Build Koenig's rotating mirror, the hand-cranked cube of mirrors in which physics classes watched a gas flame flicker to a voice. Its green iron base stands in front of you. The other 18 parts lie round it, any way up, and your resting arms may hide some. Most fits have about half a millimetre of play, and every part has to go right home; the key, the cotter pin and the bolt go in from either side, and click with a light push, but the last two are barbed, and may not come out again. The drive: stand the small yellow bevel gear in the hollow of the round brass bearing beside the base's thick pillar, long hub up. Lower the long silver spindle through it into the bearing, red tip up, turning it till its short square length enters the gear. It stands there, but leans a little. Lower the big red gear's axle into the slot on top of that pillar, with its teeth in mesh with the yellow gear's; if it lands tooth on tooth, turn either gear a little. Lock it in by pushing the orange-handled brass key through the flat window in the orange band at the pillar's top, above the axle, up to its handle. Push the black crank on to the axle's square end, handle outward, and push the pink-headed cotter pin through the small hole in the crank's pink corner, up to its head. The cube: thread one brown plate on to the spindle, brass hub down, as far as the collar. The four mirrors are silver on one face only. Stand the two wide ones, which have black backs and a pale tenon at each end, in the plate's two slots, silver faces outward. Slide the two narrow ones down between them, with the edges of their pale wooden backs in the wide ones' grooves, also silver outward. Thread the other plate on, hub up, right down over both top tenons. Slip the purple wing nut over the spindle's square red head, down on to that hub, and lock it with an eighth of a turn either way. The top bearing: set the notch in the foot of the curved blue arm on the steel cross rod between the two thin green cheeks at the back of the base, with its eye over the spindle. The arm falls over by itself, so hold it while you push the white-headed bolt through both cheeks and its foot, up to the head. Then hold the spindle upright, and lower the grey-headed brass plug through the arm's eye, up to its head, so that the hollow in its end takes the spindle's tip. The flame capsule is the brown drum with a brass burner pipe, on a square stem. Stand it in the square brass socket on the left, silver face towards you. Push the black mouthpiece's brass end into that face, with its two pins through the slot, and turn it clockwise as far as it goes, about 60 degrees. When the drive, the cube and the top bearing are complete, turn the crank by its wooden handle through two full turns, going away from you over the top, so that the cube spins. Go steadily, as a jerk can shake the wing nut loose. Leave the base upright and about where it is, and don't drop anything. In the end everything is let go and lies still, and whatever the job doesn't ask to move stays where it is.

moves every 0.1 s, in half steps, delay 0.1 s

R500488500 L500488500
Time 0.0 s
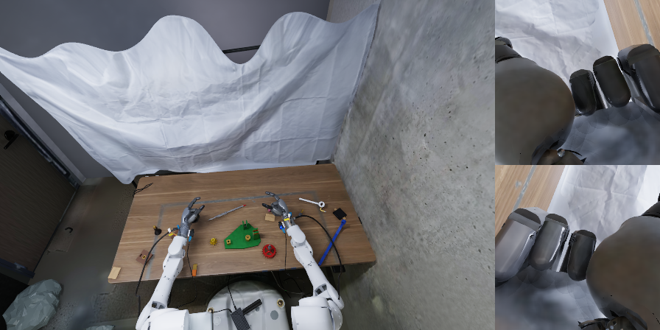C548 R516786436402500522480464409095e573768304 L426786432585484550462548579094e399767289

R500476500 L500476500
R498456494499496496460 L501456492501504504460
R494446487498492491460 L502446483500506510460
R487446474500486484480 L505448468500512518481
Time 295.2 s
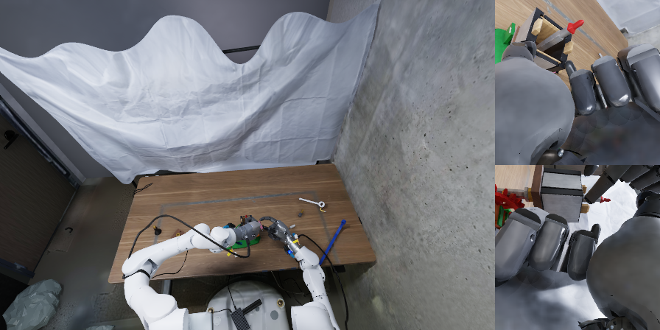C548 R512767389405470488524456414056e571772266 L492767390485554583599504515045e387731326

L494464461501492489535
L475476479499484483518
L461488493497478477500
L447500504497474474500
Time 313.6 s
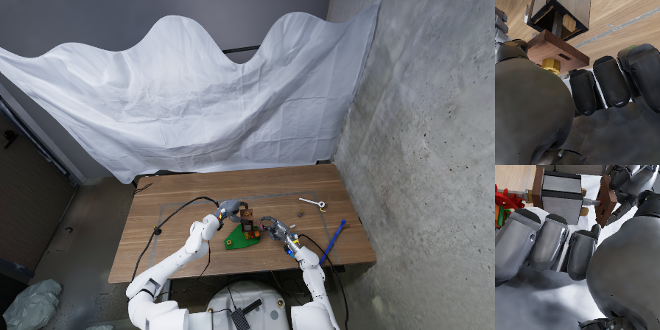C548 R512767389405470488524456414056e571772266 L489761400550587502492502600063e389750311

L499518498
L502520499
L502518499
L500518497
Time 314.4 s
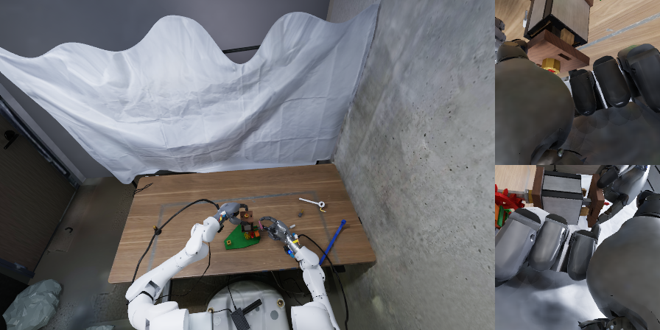C548 R512767389405470488524456414056e571772266 L489765400550587502492502600063e389751309

L500516497
L499518498
L500518500
L499516498
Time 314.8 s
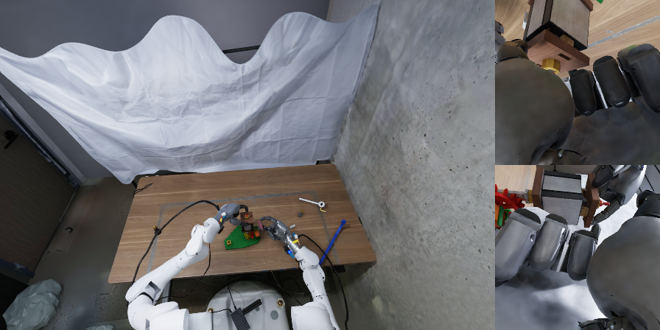C548 R512767389405470488524456414056e571772266 L489768400550587502492502600063e389752308

L500514497
L502514499
L502514499
L500510497
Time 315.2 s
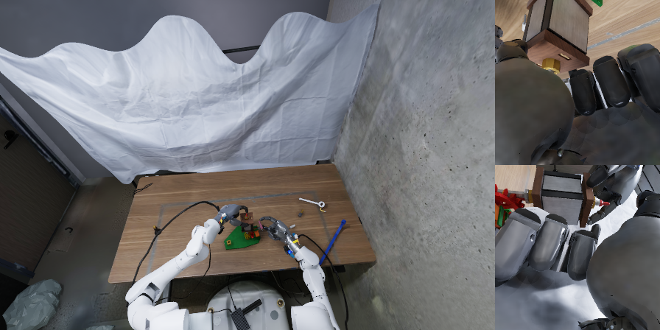C548 R512767389405470488524456414056e571772266 L489770400550587502492502600063e389752307

L500506497
L502506499
L502504499
L502504499
L500504497
L500504497
L502504499
L502504499
L502504499
L502504499
L502504499
L500504497
L499504498
L499504498
L499504498
L499504498
L499504498
L499504498
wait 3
L500504500498500501516
L500504500498500501516
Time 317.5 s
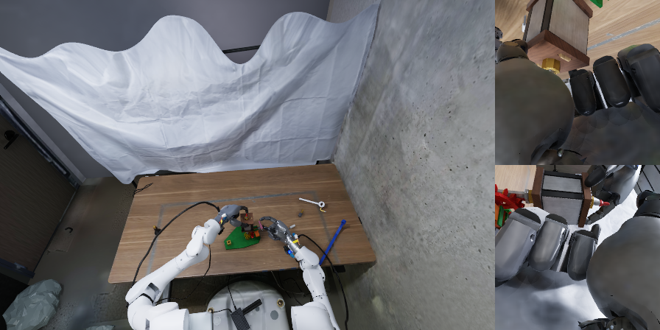C548 R512767389405470488524456414056e571772266 L489770400550587502492502600063e389752307

L500504500500500500515
L501496502
L501494502
L501492502
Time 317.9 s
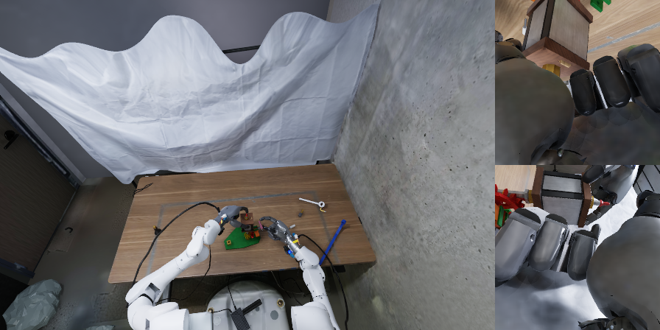C548 R512767389405470488524456414056e571772266 L489772399550587501492503600074e389752307

L501492502
L500492503
L500492503
L500494503
L501494502
L501494502
L501494502
L501494502
L501494502
L501496502
L500496503
L500496503
hold
R507506497502502496495 L496492501
R513512494502502490495 L493486501
R528528490504504479500 L482466500
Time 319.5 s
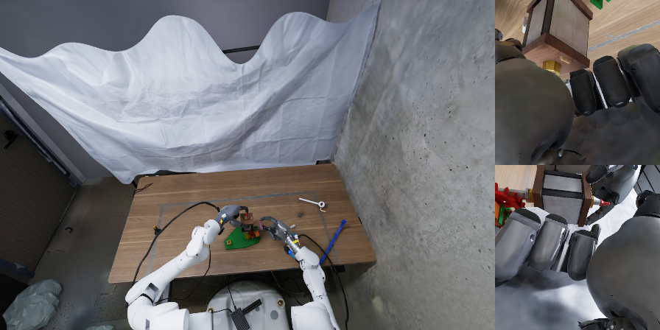C548 R512767389405472489523456413055e571772266 L489770399550587502492502600074e388752307

R540536488504506471500 L472450500
R550542485505508465500 L471448503
R550546482505508462500 L476456502
R552548481505506462500 L487476500
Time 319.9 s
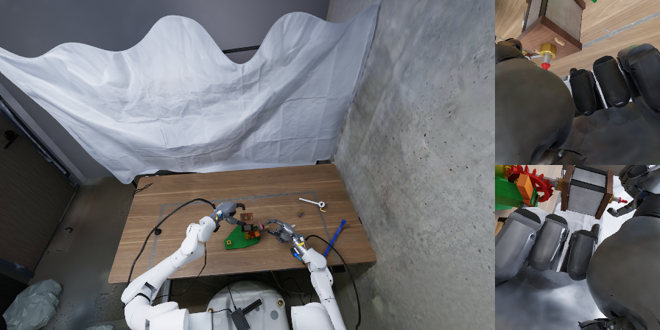C548 R520774386401493492510456411053e577769262 L484762399550587502492503600074e386749307

R552546481505506462500 L494490502
R553546483507508461500
R550546482508508462500
R549546481507508464500
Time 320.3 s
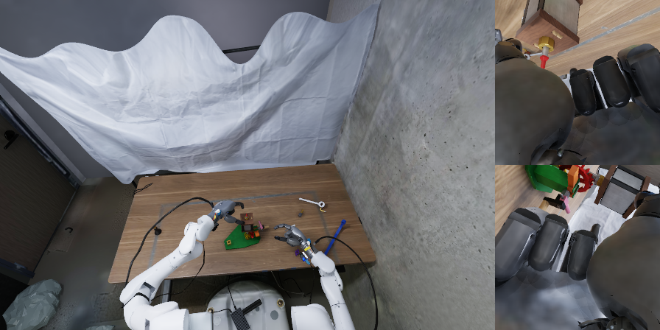C548 R530784384402520498494460409053e583764257 L483760399550587502492502600074e385748307

R550546480505506462500
R550544480505506462500
R550544482507508464500
R549546481507508464500
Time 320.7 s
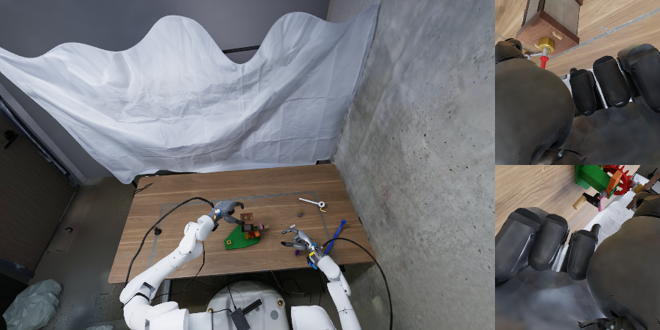C548 R540793381411545504479468408053e587759251 L483760399550587502492502600074e385748307

R548546479505506462500
R548544479505506462500
R549544481507506464500
R546544481505506465500
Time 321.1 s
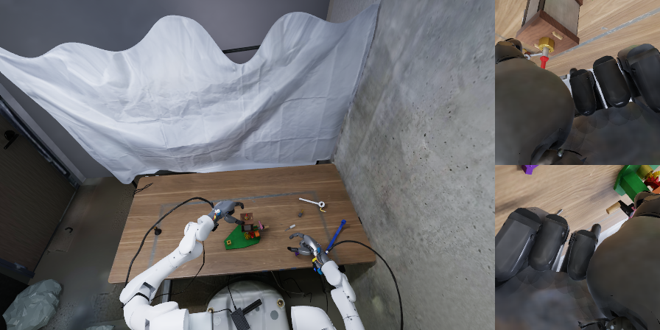C548 R550802378426567511467480408053e589755246 L483760399550587502492502600074e385748307

R540538483504506471500
R527528486504506479500
R522524490502504483500e508484488
R518520490502502483500e511484491
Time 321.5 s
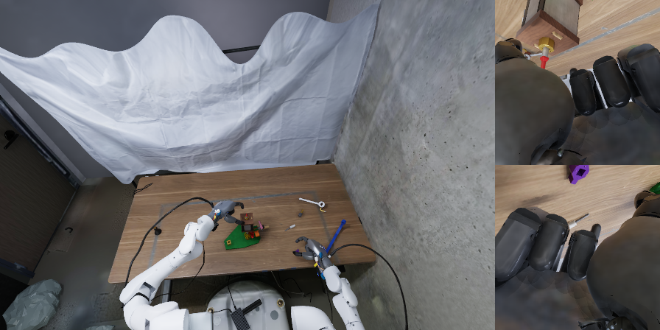C548 R557808375441579517460490409053e589752242 L483760399550587502492502600074e385748307

R515518490501502486500
R511516491501502489500
R511514491501502492500
R506508495
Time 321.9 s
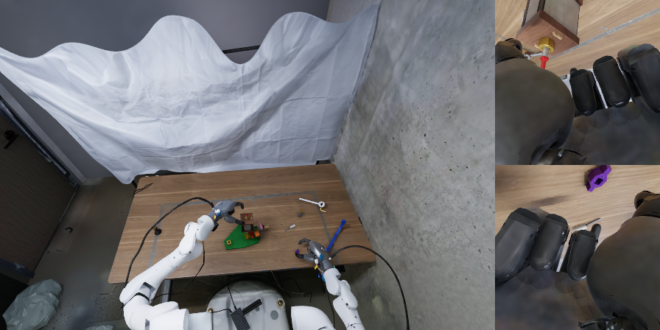C548 R561812374449584519458495409053e590750241 L483760399550587502492502600074e385748307

R506508495501502494500
R509512495501502492500
R509512492501502492500
R506508495
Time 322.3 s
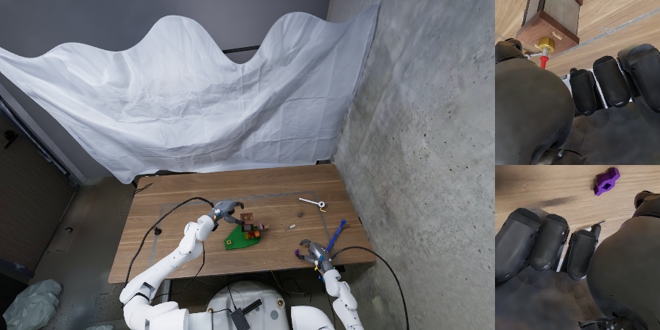C548 R563813373454586520457498410053e590750240 L483760399550587502492502600074e385748307

R500504497
hold
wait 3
R500508500
R500516500
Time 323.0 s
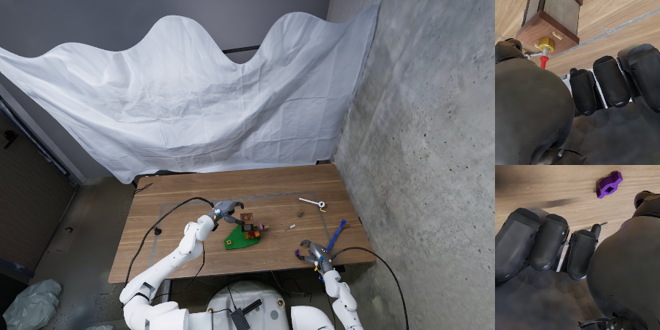C548 R563814373455587520457499410053e590750240 L483760399550587502492502600074e385748307

R500530503502500499500
R501534507
R499528506
R498522507
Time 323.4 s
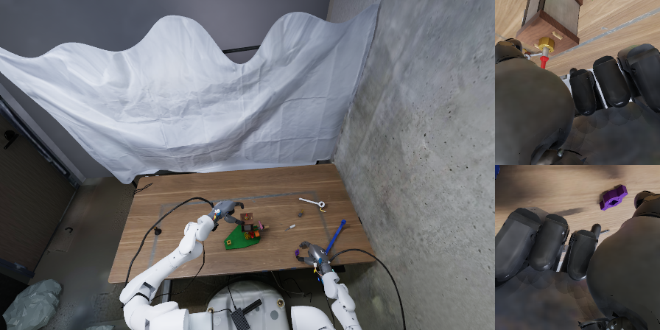C548 R563820373455587521456499410053e589751241 L483760399550587502492502600074e385748307

R495518507
R494516505
R497512505
R497512505502500499493
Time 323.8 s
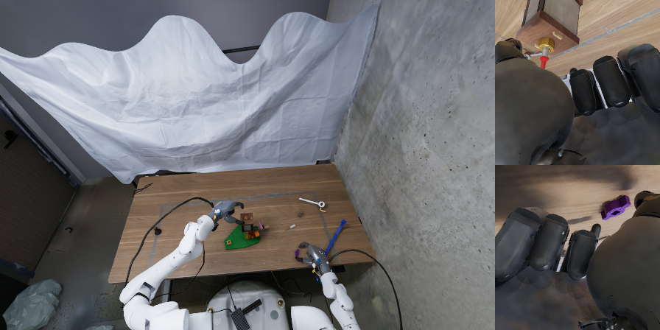C548 R562823374455587521456499410053e589753243 L483760399550587502492502600074e385748307

R494512505502500499493
R493510503
R495506504
R498506504
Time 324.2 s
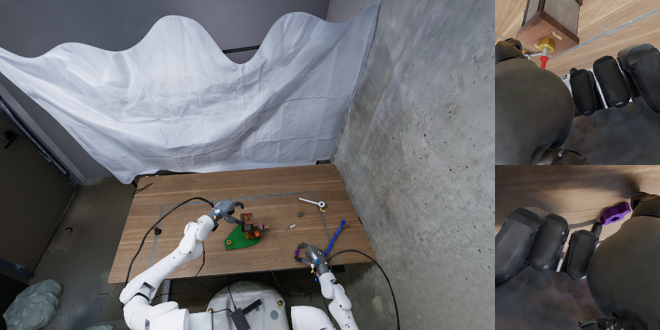C548 R561825375456587522457500410046e588754244 L483760399550587502492502600074e385748307

R498504501500500500460
R500504500500500500460
R504506499500500500467
R504506499498500501467
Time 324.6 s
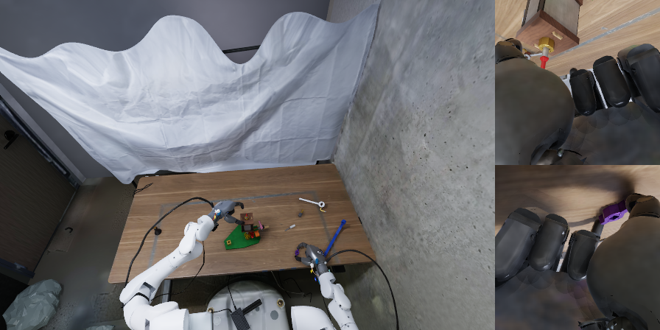C548 R560825375455587522457501410036e588754244 L483760399550587502492502600074e385748307

R504506499497500500467
R504506499
R504506499
R504506499
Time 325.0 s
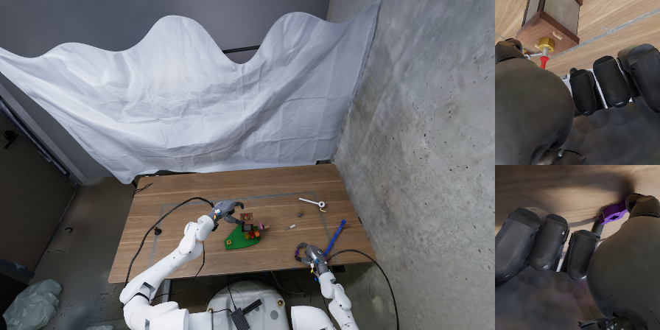C548 R560825375455586522457500410036e588754244 L483760399550587502492502600074e385749307

R504506499
R504506499
R504506499
R504506499
R504506499
R504498499 L499498498501498494500
R504490499 L497496497502496490500
R498466501 L496494488504494479500
R490444503 L496494483507492471500
R476432509500494500490 L492496484506490469500
